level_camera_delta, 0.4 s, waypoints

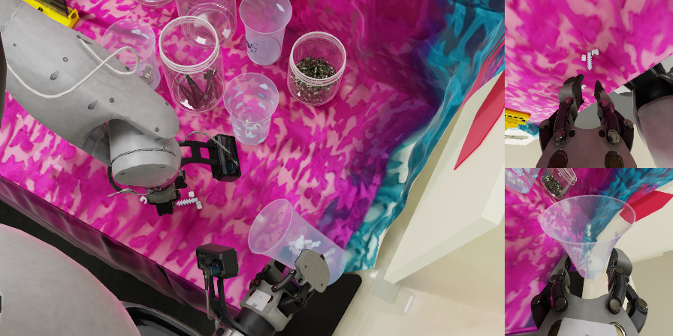R 73 831 147, 57 12 81, 55 -79 -27, 69. L -136 894 254, 0 100 0, 18 0 -98, 18. Camera 946, 0 95 32, 100 0 0

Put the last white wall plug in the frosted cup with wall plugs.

R500500500500500500460 L496536498500499499501
